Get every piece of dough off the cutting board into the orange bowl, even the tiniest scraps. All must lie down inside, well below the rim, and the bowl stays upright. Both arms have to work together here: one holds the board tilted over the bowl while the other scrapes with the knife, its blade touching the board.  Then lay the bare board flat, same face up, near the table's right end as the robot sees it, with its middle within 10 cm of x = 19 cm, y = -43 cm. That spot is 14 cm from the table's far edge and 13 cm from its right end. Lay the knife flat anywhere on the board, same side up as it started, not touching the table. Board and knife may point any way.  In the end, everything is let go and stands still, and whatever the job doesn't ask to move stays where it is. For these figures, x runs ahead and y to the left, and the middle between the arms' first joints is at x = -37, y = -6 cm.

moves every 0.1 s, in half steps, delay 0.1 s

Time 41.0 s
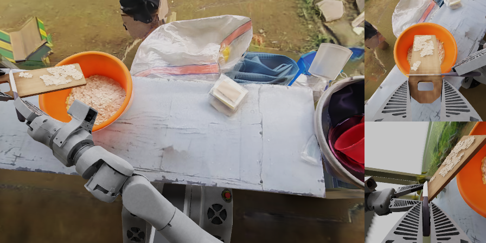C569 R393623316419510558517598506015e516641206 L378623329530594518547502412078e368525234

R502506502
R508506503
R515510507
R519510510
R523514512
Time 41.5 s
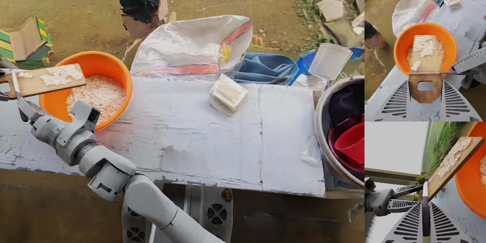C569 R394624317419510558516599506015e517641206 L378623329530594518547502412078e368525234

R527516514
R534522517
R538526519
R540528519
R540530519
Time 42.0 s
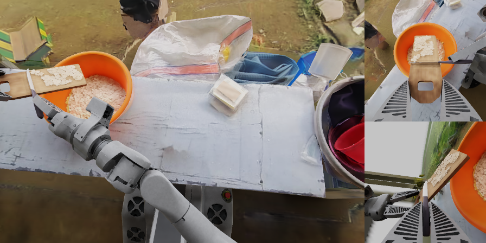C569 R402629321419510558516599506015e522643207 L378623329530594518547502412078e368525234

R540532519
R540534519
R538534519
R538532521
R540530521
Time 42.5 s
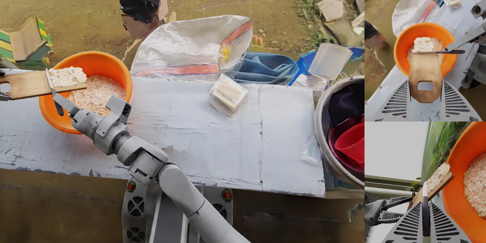C569 R410635325419510557516599506015e528644207 L378623329530594518547502412077e368525234

R540530521
R538528521
R538526523
R540526523
R540526523
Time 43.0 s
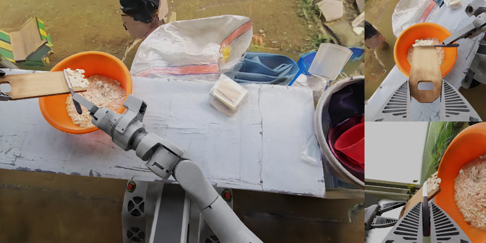C569 R420643330419510557516599505015e534644209 L378623329530594518547502412076e368525234

R540526523
R540526523
R538518523
R538512523
R538494523
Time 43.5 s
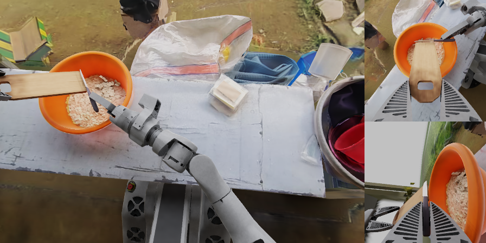C569 R429650334419511557516599505015e538644211 L378623329530594518547502412076e368525234

R538482523
R532464519
R526452516e503496510
R517444513e497498508
R507444505
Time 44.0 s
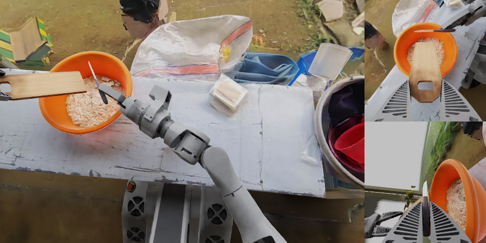C569 R437644339419511558517598505015e541643213 L378623329530594518547502412076e368525234

R502464502
R502480504
R500490502
R500490504
R502490504
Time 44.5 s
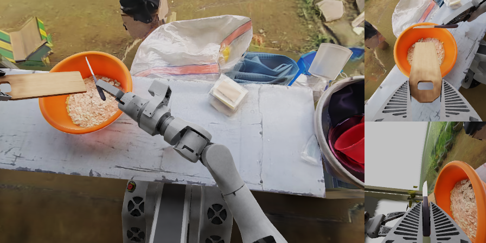C569 R437640339419511557517598505015e541643214 L378623329530594518547502412076e368525234

R502492504
R502492504
R502492504
R502492504
R502492504
R502492504
R502494502
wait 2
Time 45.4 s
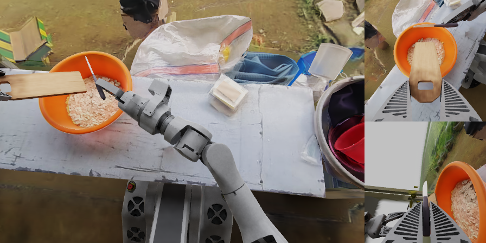C569 R437639339419510557516599505015e541642214 L378623329530594518547502412076e368525234

hold
R516496501502502498490 L516500501500498500490
R530496499501504494490 L532500501
R548500498501506488490 L550498502502496498490
R560502497501506486490 L562498502504496498490e491502485
R566500496501506486490 L568498502504496498490
R568502494499506484490 L570502500502494496490
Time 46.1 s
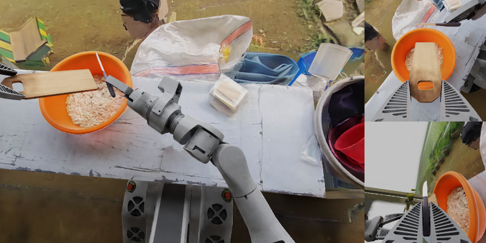C569 R447636340422516561524597506015e546643213 L388623329530593520549503413075e367524232

R568502492500508482490 L572502500502494496490
R568502494500508482490 L570504500502496496490
R570502494501508484490 L568506496502496496490
R572502496501506484490e525498488 L568508496502496498490
R570504494501506484490e523498488 L570510496502496498490
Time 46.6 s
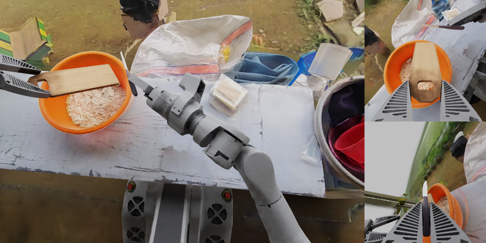C569 R466634339430526566539592505015e555642210 L406623330533591524554503416075e367524232

R566504492501506484490 L572512494502496498490
R566506492501506484490 L568512492500496498490
R568508494500508482490 L565514490500496496490
R570508492498508482490 L568518492502496496490e501508514
R568506492499506484490 L565518490
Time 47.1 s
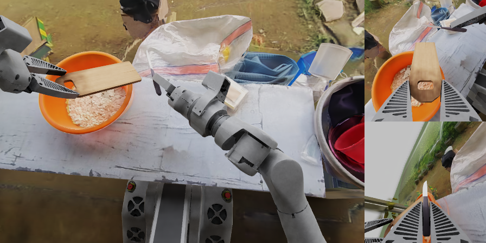C569 R484633339439535571552585503015e562640208 L425624330535589528557503418075e368523234

R568510494501506484490 L563520488500498498490
R568512494500506482490 L565518490502496498490
R568514492500506482490e553478485 L567520488502496498490
R568512494501508484490e557474483 L565522486502498498490
R574512497501508484490 L567520488504500496490e506510522
